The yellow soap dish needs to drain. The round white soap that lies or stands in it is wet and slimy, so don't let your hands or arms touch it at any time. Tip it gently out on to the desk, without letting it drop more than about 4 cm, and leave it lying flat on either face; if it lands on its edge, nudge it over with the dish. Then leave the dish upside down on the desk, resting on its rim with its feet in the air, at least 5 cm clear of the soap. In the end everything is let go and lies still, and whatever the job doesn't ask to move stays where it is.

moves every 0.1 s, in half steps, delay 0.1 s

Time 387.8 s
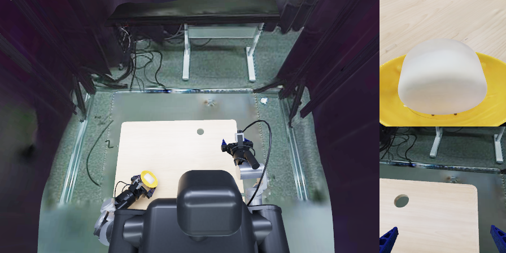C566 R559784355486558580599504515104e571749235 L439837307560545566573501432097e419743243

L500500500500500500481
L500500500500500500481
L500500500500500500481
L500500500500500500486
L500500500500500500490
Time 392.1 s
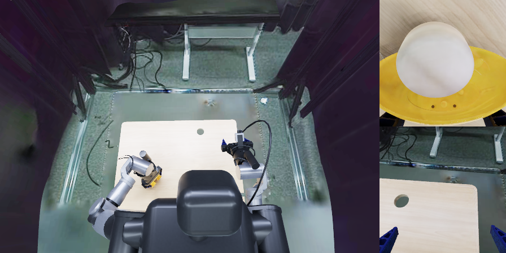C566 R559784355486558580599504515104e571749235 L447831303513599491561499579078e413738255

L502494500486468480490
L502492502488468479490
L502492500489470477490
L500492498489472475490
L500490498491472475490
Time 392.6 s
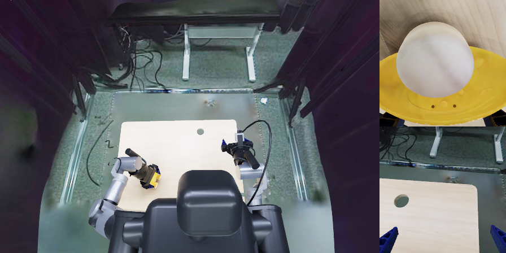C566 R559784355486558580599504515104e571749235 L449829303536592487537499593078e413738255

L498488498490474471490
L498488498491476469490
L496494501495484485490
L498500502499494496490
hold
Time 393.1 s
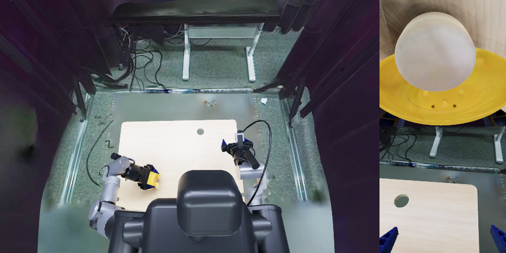C566 R559784355486558580599504515104e571749235 L449827303556582489520499598078e413738255

hold
hold
hold
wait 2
R491500486491494510470 L517496498499494496490
R482500469483488521470 L534492493500488492490
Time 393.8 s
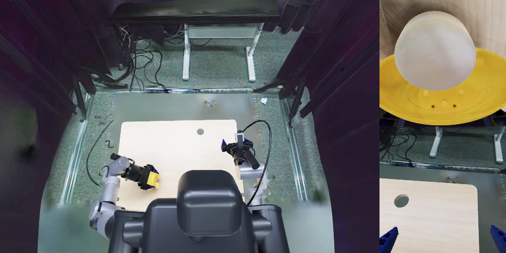C566 R558784354484559579599506516098e573749235 L450827303557582490519499598078e414739254

R485496468481488522483e577482514 L548486486501484488490
R480496469481486522500e578480516 L555480486502480484490
R479498468481486518500 L558470491502478482490
R482500471481488518500 L558462491500476484490
R488500481489492514500 L543470493501484488490
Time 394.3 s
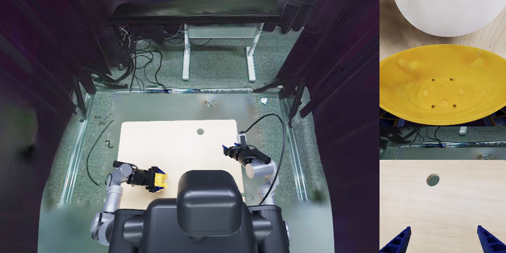C566 R552784345462566564592530524075e586745238 L463821302568574502501497600078e416741243

R491502484489494512500 L539466499501486488490
R483502476486490517500 L546456506501482488490
R486502480486492515500 L546458504501484488490
R486504480487492513500 L545460510501484488490
R481502477486490515500 L549458517500484490490
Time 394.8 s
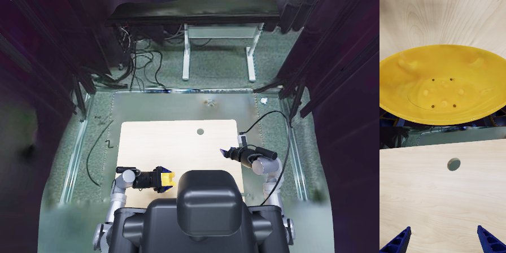C566 R547784339447567553585546527075e590744241 L475811303575565513485498599078e419743233

R486502478487492513500 L547460517502488490490
R485502478486492515500 L548466521502490490490
R481502477486490517500 L551468526500488492490
R482504479487492513500 L550470524502490492490
R480504479487492513500 L553472529502492492490
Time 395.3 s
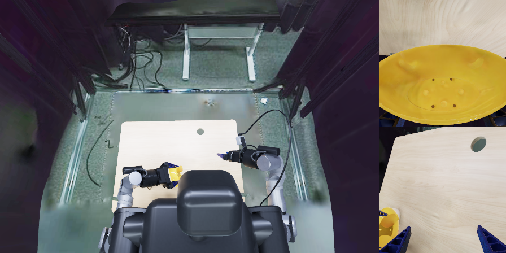C566 R542784333434564539575561527075e592743244 L487801310578559523472499596078e425745230

R477504476486490517500 L554478533499490494490
R480506479486490515500 L554478535502492492490
R478506479486492515500 L554482533501496494490
R475504476486490515500 L554486535e505506534
R477504476487492513500 L550486534500498498490e498502536
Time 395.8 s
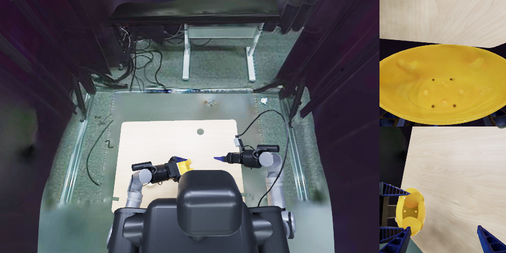C566 R536785327422557525563574524075e592743248 L501796319579554529465500594078e431748234

R486502489492496508500 L529496519
R488504491494496509500 L524500512
R486502489492494508500 L525500516
R488504489492496506500 L525496516
R490502491495496505500 L520498513e488496524
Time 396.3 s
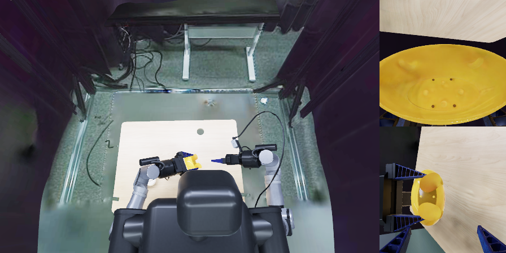C566 R532786323416552517555581521075e591743250 L508794324579554530464500593078e432749241

R490502491497496505500 L518500510e482494523
R491500494497498505500 L513502507
R493500494 L511500505
R493500496497498503500 L511500507
R493500494497496503500 L513500507
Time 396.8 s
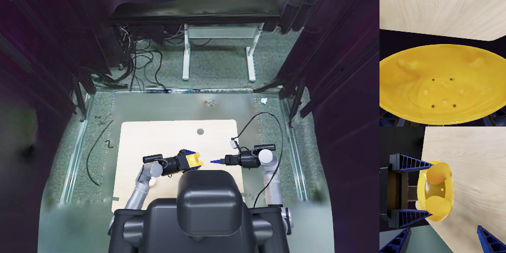C566 R530786321414549514551584519075e590744251 L512794327579554530465500593078e431748245

R495500495497498503500 L511500507
R497500497 L508500502e490496510
Le486496507
L501504496
hold
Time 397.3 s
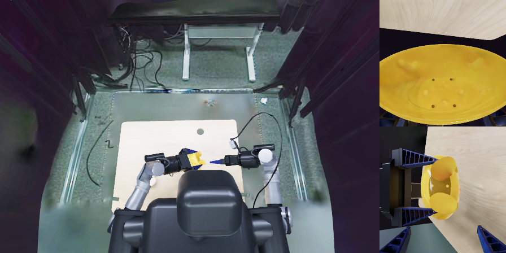C566 R529786321413548512550585519075e589744252 L514794328579554530464500593078e431748247

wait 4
R479510503
R459522507498498500500
R470514505
R476512507
R472516508
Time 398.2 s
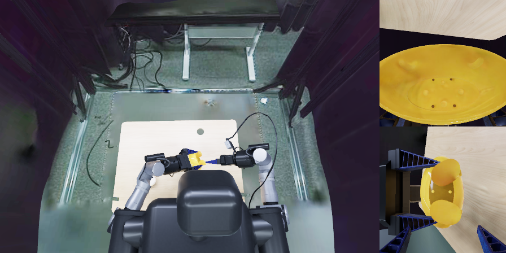C566 R524789321413548511549585518075e586745254 L514794328579554530465500594078e431748247

R468516505
R485508503
R487506503
R487508505
R485508503e505498507
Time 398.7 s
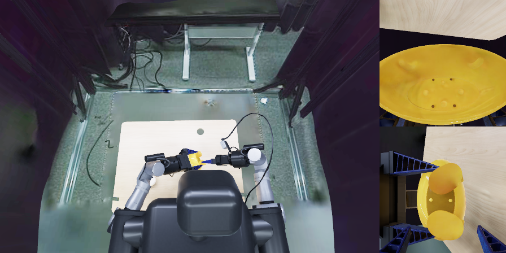C566 R518792322413548511549585518075e584746255 L514794328579554530465500594078e430748247

R489508504e509496506
R489508502
R489506504
R489506504
R491504502
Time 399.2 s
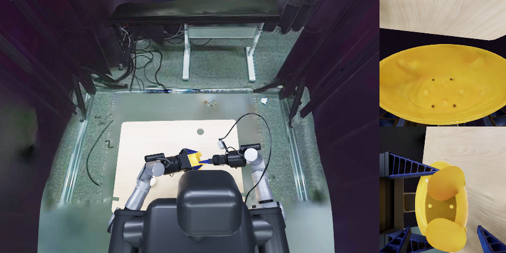C566 R515794323413548511549585518075e583746256 L514794328579554530465500594078e430748247

R496502501
hold
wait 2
R502500502500500500494
R500500502500500500494
R500500500500500500487
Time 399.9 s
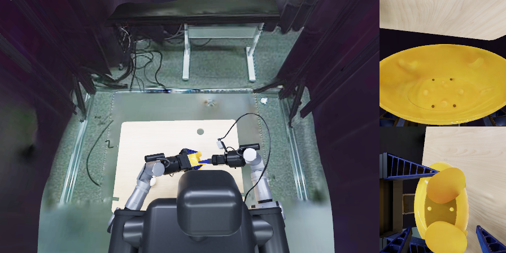C566 R514795323413548511549585518072e583746256 L514794328579554530465500594078e430748247

R500500500500500500487
R500500500500500500487
R500500500500500500487
R500500500500500500487
R500500500500500500487
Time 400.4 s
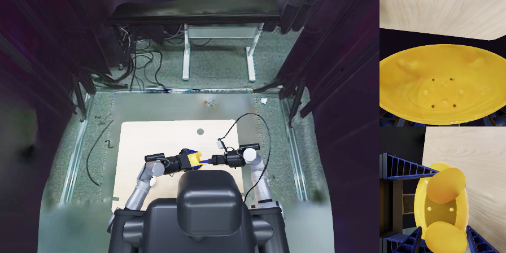C566 R514795323413548511549585518049e583746256 L514794328579554530465500594078e430748247

R500500500500500500487
R500498500500500502487
R500498500500500502487
R500498500500500500494
R500498500500500500494
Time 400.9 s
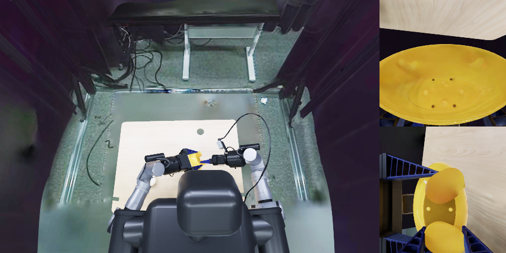C566 R514795323413548511549585518041e583746256 L514794328579554530465500594078e430748247

R500500500502500500494
R500500500500500500504
hold
hold
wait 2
L500500502500500500526
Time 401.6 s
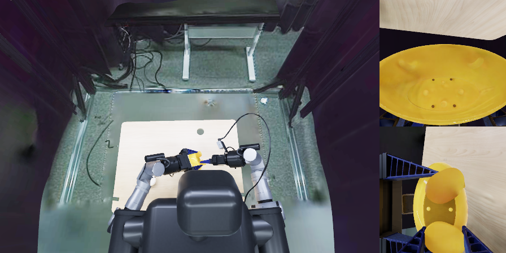C566 R514795323413548511549585518041e583746256 L514794328579554530465500594078e430748247

L500500502500500500526
L500498500500500500518
hold
hold
hold
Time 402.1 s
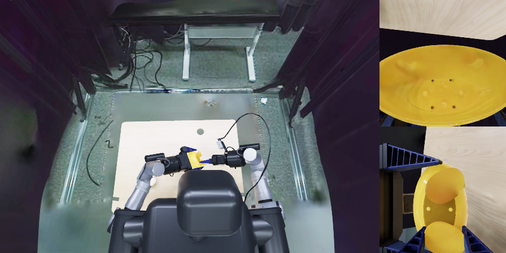C566 R514795323413548511549585518041e583745256 L514794328579554530465500594102e430748247

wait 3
R522500503 L483480494
R546500506 L466460488
R559502509505500489500 L458452486
R557504509509498477500 L460450485
R546504504515498471500 L460450485
R538506503515498469500 L460452485
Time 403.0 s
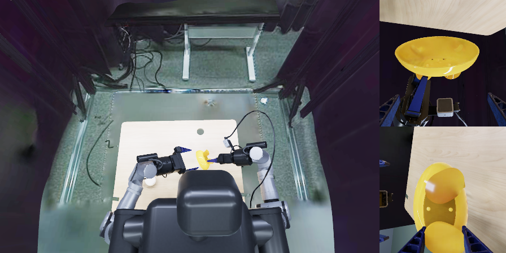C566 R526795325419557513559578523041e589743256 L505783325579554529465501594102e423745243

R527508498513496468500 L460452485
R525512500513496468500 L460452487
R517516498515496469500 L477472493
R515520497515496469500 L494492499
R507524495513496468500
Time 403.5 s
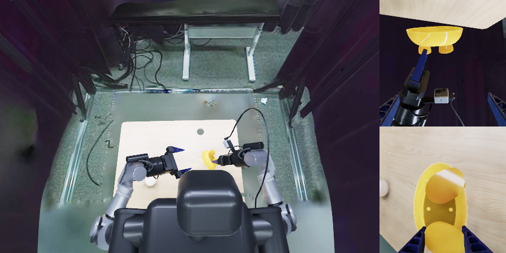C566 R534799326440577521578553533041e592742252 L497773322579554530465500594102e416741240

R505528495513498468500
R499528494513496468500
R496532491513496468500
R492534492513496468500
R488538489513496470500
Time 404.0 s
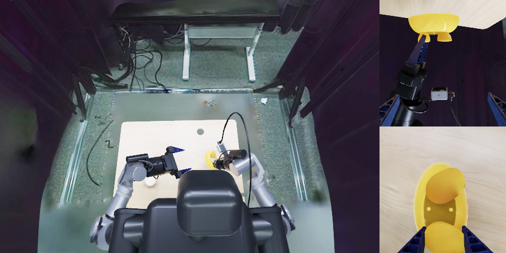C566 R536807326466589531589521540041e589744250 L497773322579554530465500594102e416741240

R488548489510496474500
R490554490507498479500
R496538491503498486500
R498532491
R501534496
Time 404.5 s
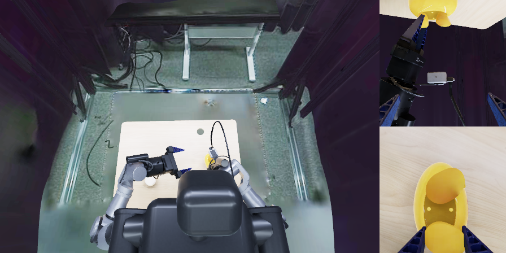C566 R535817325482591538591500542041e583747248 L497773322579554530465500594102e416741240

R501536494
R501528496
R501522496
R500518498
R500518498
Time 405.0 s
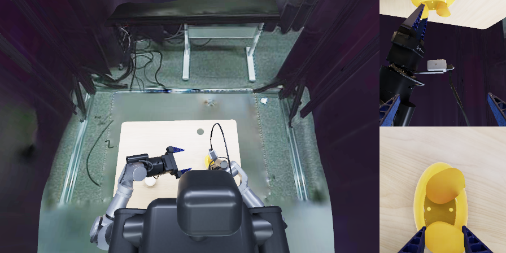C566 R535824325482591538591500542041e582747248 L497773322579554530465500594102e416741240

R500516498e509496506
R500514498e510496509
R500514498
R500510498
hold
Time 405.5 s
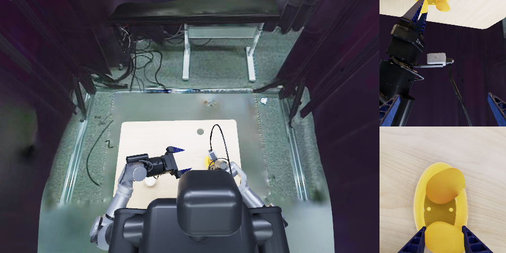C566 R535828324482591538591500543041e582747249 L497773322579554530465500594102e416741240

hold
hold
hold
R498500500500500502540
R498500500500500502540
R502500500500500500540
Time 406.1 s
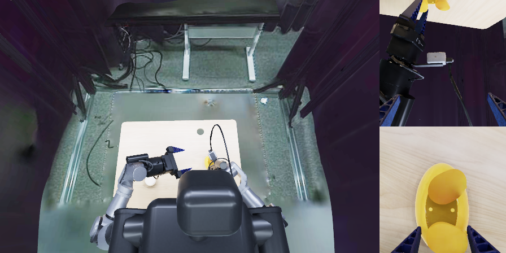C566 R534828324482591538591501543062e582747249 L497773322579554530465500594102e416741240

R502500500500500500531
R502500500500500500519
R502500500500500500507
hold
hold
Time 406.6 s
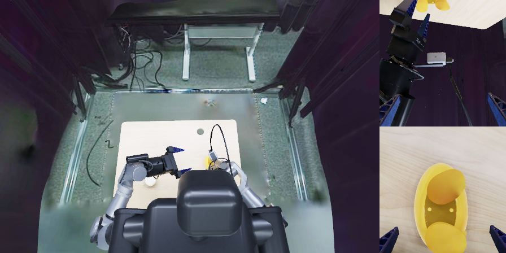C566 R535828325482591538590501543102e583747249 L497773322579554530465500594102e416741240

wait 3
R503464497
R507428495
R512414494
R519416488
R529420480
R536424477
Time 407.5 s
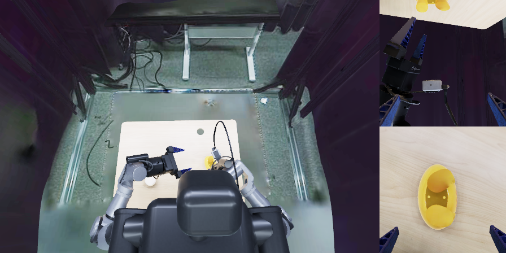C566 R539810322482591537590501543102e588745247 L497773322579554530465500594102e416741240

R522458485
R505488495
hold
hold
hold
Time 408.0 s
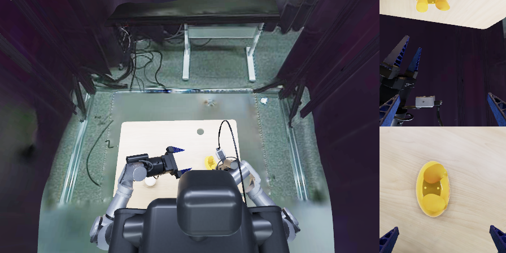C566 R543803320482591538590501543102e593743245 L497773322579554530465500594102e416741240

hold
hold
hold
hold
hold
